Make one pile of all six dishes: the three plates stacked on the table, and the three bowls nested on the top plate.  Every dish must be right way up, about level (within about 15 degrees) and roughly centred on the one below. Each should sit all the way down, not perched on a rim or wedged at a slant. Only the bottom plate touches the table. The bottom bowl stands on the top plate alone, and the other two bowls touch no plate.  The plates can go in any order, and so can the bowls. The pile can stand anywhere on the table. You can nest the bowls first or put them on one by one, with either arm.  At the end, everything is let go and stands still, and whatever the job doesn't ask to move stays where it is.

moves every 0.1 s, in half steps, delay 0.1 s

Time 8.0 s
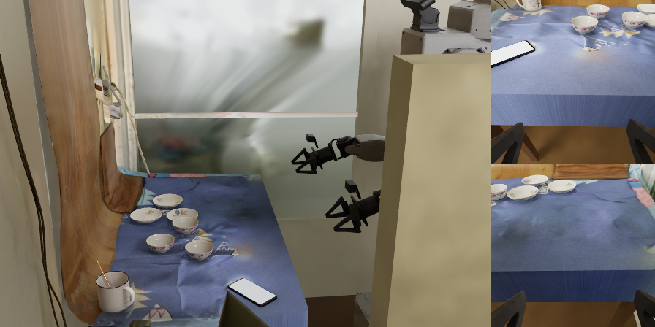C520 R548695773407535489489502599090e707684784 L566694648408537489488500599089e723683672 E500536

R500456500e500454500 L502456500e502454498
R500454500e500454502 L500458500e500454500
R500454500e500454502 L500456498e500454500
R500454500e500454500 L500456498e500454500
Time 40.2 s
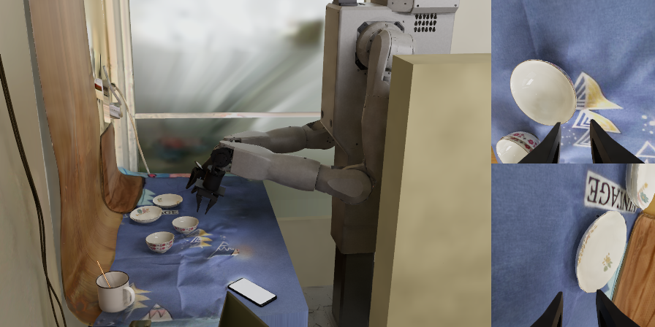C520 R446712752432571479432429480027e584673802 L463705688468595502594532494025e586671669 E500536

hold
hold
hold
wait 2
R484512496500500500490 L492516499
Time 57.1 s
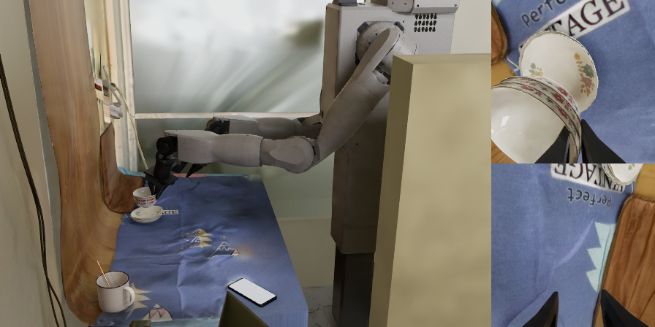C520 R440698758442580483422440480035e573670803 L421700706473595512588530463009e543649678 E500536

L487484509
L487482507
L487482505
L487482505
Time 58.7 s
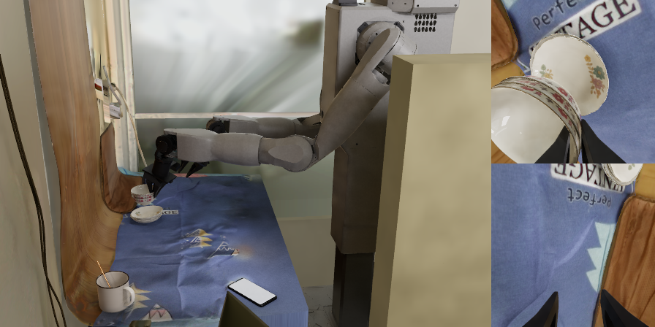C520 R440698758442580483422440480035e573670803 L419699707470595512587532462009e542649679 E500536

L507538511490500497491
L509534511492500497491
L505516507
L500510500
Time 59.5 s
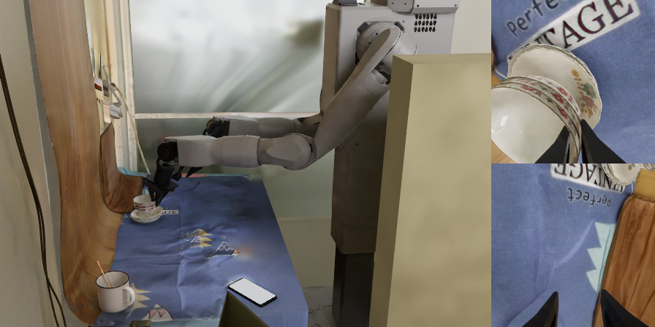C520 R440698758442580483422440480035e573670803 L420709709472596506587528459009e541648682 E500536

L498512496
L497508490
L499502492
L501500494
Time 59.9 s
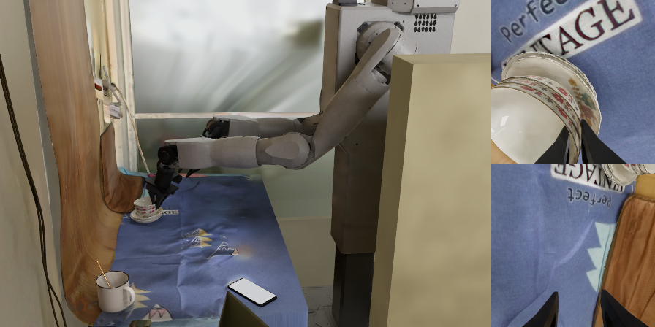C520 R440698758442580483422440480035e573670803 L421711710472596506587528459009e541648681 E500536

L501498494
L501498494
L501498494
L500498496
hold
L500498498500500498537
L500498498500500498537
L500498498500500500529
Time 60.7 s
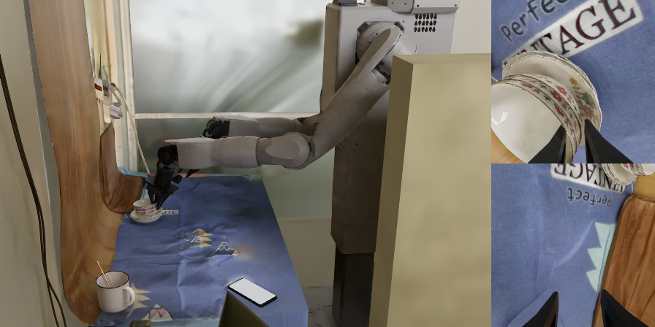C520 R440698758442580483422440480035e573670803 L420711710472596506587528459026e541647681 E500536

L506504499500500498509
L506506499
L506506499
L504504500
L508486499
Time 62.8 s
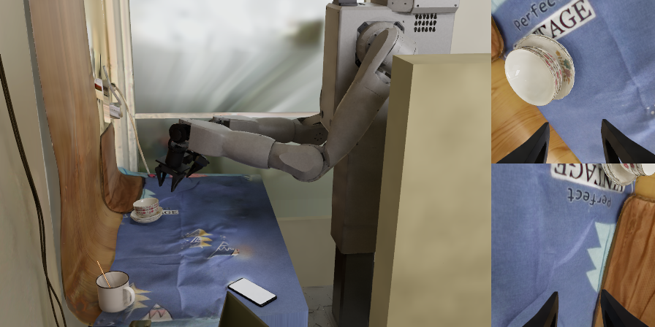C520 R440698758442580483422440480035e573670803 L432690705472596507587528460045e550654671 E500536

L500496500
hold
hold
hold
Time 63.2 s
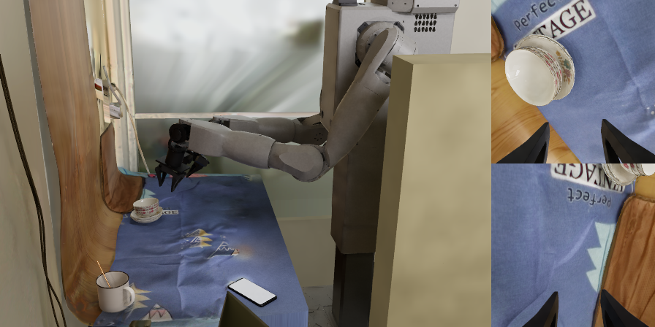C520 R440698758442580483422440480035e573670803 L432690705472596507587528460045e550654671 E500536

done
